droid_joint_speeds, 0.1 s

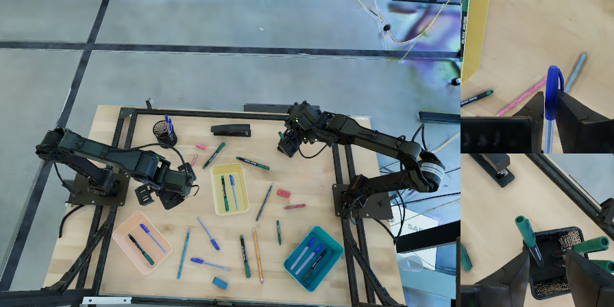R joints -31 73 55 -43 15 7, 203 -224 166, 47 25 -85, 68 -71 17, 26. L joints -10 84 71 -71 -8 51, -27 190 161, 12 -11 -99, -47 87 -16, 8. Camera -298 -6 1039, 42 1 -91, 5 -100 1

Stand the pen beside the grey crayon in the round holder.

[0.00, 0.00, 0.00, 0.00, 0.00, 0.00, 0.67, 0.59, -0.33, 0.00, 0.06, -0.08, -0.89, 1.00]
